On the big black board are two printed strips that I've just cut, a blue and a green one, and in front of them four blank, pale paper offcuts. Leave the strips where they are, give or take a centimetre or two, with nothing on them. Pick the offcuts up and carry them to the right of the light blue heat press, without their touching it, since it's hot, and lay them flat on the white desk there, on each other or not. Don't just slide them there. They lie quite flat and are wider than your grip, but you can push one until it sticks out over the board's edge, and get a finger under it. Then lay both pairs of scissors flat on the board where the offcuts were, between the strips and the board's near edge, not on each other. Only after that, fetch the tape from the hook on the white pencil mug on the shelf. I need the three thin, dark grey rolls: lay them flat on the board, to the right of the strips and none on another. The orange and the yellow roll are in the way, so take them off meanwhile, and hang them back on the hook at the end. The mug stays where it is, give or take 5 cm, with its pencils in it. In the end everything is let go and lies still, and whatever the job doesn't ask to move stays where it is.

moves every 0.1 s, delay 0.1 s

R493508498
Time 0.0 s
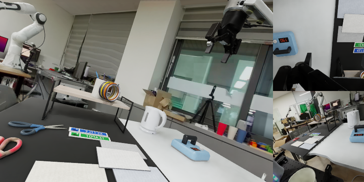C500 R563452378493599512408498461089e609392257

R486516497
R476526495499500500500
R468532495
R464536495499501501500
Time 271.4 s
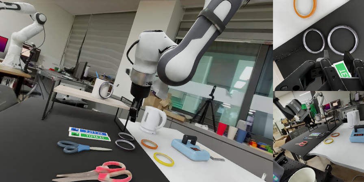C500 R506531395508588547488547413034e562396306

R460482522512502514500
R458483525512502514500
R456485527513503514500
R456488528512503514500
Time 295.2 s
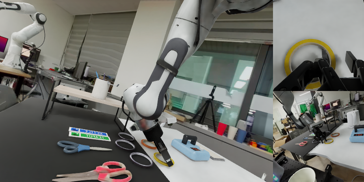C500 R557563390572569505508499400040e543420325

R499508502501501501460
R500505501501501501460
R499503500500500500463
R499501500500500500472
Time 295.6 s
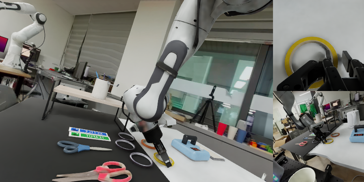C500 R557565390571570506508500400023e542421325

R499499500500500500482
R499499499500500500489
R500499499500500500489
R500499499500500500489
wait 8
R500488499
R500477499
R489464502504500506490
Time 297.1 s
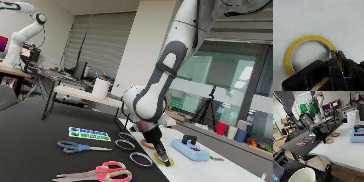C500 R556565390571571506508500400010e542420325

R479453503508500511490
R471451504512501516490
R466454503515500520490
R466459502516500521490
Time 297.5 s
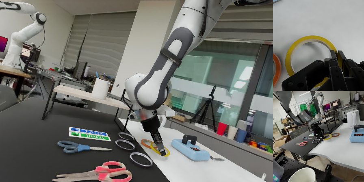C500 R547556393562577511506509401010e547413321

R467464502516500521490
R467466503516500521490
R467468504516500521490
R466468504517500521490
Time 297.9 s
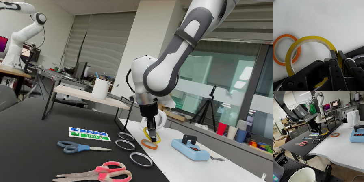C500 R534546395544587524501526403010e554404315

R466468504517500521490
R465468503516500522490
R465468503516500522490
R465468504516500522490
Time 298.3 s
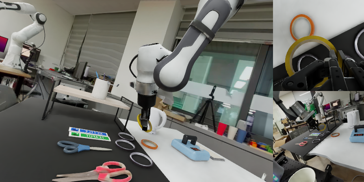C500 R521538398523589539492541409010e560399311

R465469504516500521490
R464469504515500521490
R463470504515500521490
R462470506516500521490
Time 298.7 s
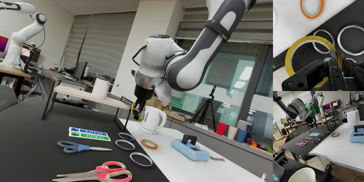C500 R508530400503585553480553417010e562397307

R463470509516500520490
R472477510512500515490
R471478512512500514490
R479485511509500510490
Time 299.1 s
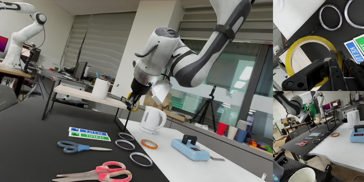C500 R498522400487576564468558425010e561396304

R473482513511500512490
R467480516513500514490
R460476519516500517490
R467482516513499512490
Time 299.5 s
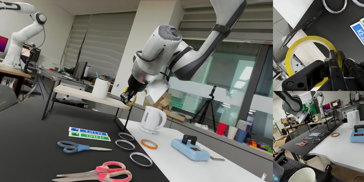C500 R491517401478567571459559431010e560396303

R467489521510499508490
R468494527507499505490
R466498534505499502490
R464501538504499500490
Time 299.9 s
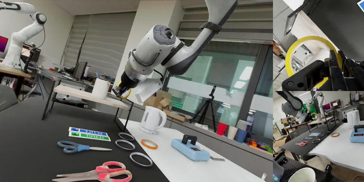C500 R481512404471558576452560436010e557398303

R462505538503499499490
R461508537
R470508529501498497490
R472508527501497497490
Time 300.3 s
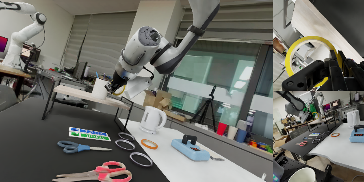C500 R471512413471556578449560438010e549404306

R475507526501497497490e483522518
R477505525501497497490e486520519
R483504521501497497490
R488509517500497497490
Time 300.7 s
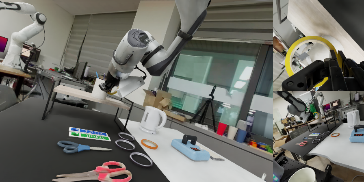C500 R464513418471555578449560438010e544409309

R491512513500497497490
R493514511501497497490
R494513509501498497490
R496512508501498497490
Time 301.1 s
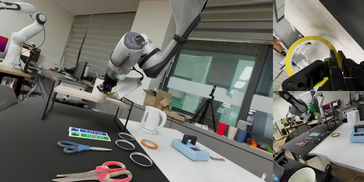C500 R462515420471556578450560438010e542411311

R497511508
R498511508
R498511508
R498509509
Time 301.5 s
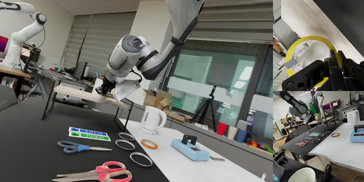C500 R462518419471557577451561437010e541413311

R498506509
R498503509
R499501508
R499501508
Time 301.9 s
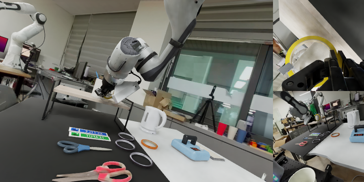C500 R461520420472557577451561437010e540414312

R499501507501498499523
R499501505501499500524
R499501502501499500523
R499500499500499500514
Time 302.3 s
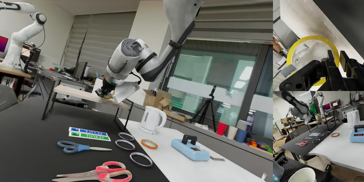C500 R461520422471556578452562438024e540415313

R499500498500500500506
hold
hold
hold
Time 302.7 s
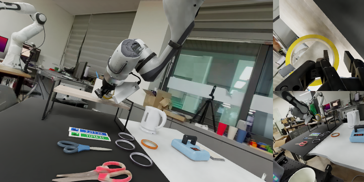C500 R461520422470556577453562437034e540415314

hold
hold
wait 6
R502500500
R502500500
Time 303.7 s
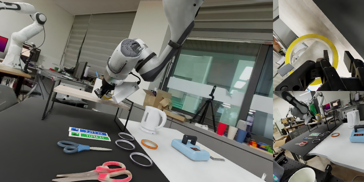C500 R461520421470556577452561437034e540415313

R502500500
R503500501
R502500501
R502499501
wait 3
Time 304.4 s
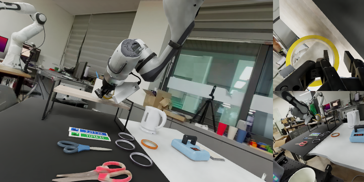C500 R461520422471556578452562437034e540415313

hold
R504493490
R507487481
R515483470
R523478462
R530477458
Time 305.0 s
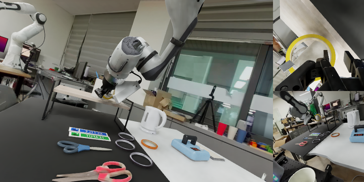C500 R462519417471556578453562437034e541412311

R527479466
R533485469499499499500
R539490472498498496500
R544493473497498494500
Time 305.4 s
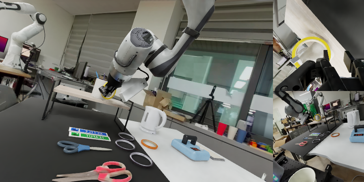C500 R470516408472557577453562437034e548404306

R546501484495496488500
R545507494492495483500
R531506498493496487500e516492506
R529510503491495486500e511497509
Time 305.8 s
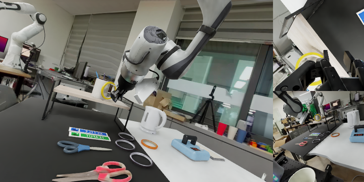C500 R483518405479564574463564433034e554400304

R529514505490494483500
R532517507488493481500
R525513506491494486500
R526516507490493485500
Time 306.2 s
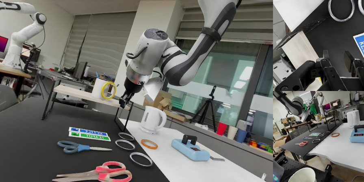C500 R493522407490574567477564426034e556399307

R528519508489493483500
R532523510487492479500
R536525512487492477500
R536525513487492477500
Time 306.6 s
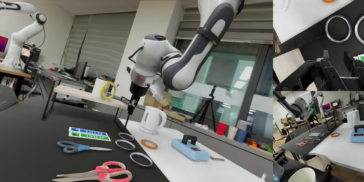C500 R504528410502582558493558419034e558400310

R522518510492494484500
R521517512492495484500
R522518515492495482500
R526521518490494479505
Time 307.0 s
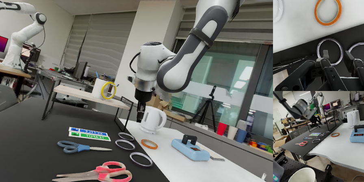C500 R515534411516586549509548413034e558401314

R528524522489494478505
R530526524489494478500
R530527525489494478500
R529528525489494477500
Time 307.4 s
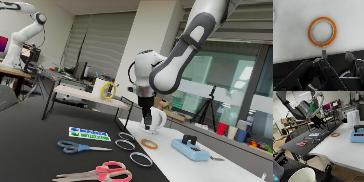C500 R528540414535585540525533409039e555405319

R526526524490494479500
R515521521493496485500
R511518520494497487500
R509515518495497489500
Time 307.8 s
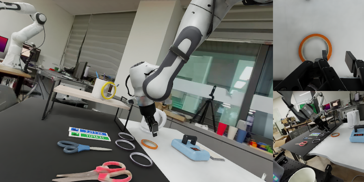C500 R538547418551579534535517408039e551412325

R508513518495497490500
R507512517496498492500
R505511516497499493500
R500508513499499496500
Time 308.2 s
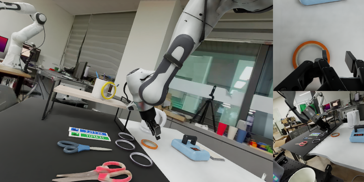C500 R543550420559575531540507408039e548417328

R498507512499500497500
R498506512499500497500
R499506512499500497500
R500507513499499497500
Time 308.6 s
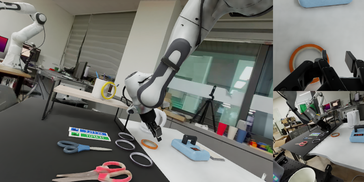C500 R545552421562572530541502409039e547419329

R500508512499499497500
R498506512
R496505511
R494503511
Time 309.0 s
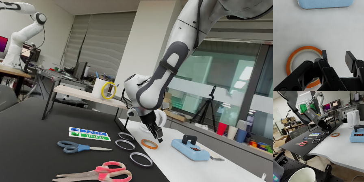C500 R547553421565570529542499409039e546421330

R494502510
R494501510
R494501510
R495502509
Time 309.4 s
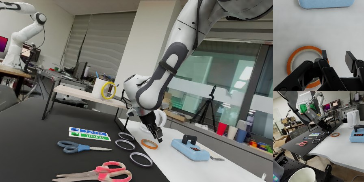C500 R547553422565570529542499409039e546422331

R497502507
R499502504
R500501502
hold
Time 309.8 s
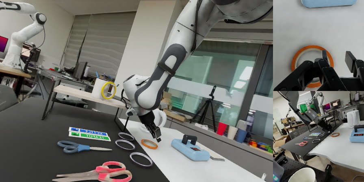C500 R546554424564571529542500409039e546423332

hold
R500498499
R500498499
R500498499
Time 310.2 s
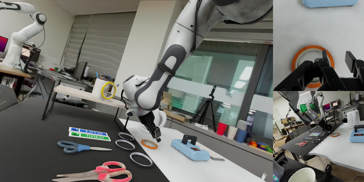C500 R546554424564570530542500409039e546423332

R500498499
hold
hold
hold
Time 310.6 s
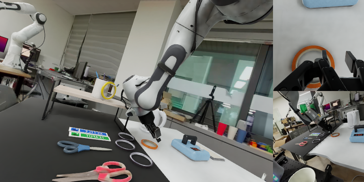C500 R546554424564570530542500409039e546423332

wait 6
R500507499
R500515498
R500515498
R501520499
R501523501
R501524502
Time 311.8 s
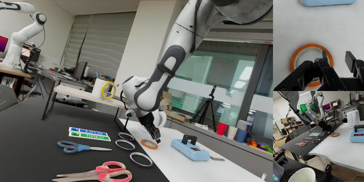C500 R545556423565570529541500409039e546424332

R499524504
R498522506
R497522507
R496521508
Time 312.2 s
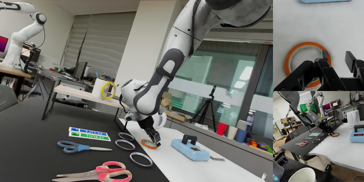C500 R546559422566570529541499409039e545426333

R496519508
R496518508
R497518508
R497516508
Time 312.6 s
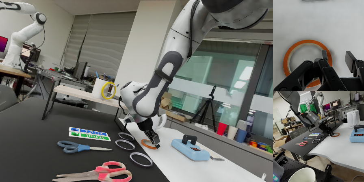C500 R546561422566569529541499409039e544428334

R497515507
R497513507
R497513507
R497512507
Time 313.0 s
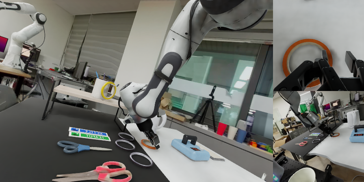C500 R546562422566569529541499409039e544428334

R497512507
R499511507500500501461
R500508506500500501461
R500505504500500501464
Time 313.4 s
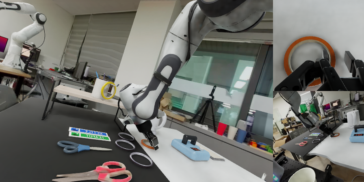C500 R546564423565570530542500409031e543430335

R500501501500500500473
R499499499500500500483
R499498498500500500489
R500498498500500500489
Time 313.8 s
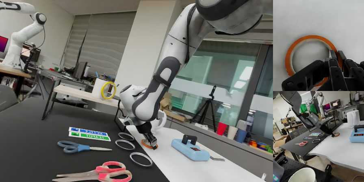C500 R545566424564570530542500409011e543431335

R500498498500500500489
R500498498
R500498498
R500498498
R500498498
R500498498
R500498498
R501498498
R501498499
R501498499
R501498499
R502498499
R502498499
R502498499
R501499499
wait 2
